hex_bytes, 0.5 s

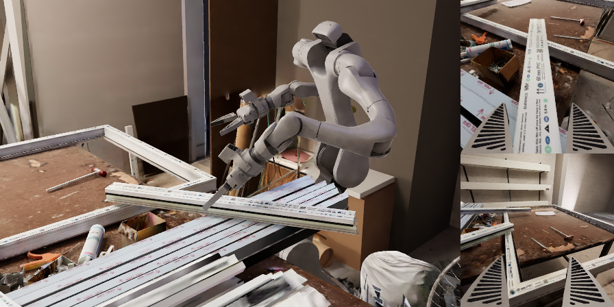R -55 635 2056, -88 36 -31, -34 -1 94, 119. L -61 746 1578, -62 75 22, 33 0 94, 119. Camera 887, 0 34 94, 100 0 0

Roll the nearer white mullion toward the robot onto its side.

80080080080080080002F80380287980080080002C
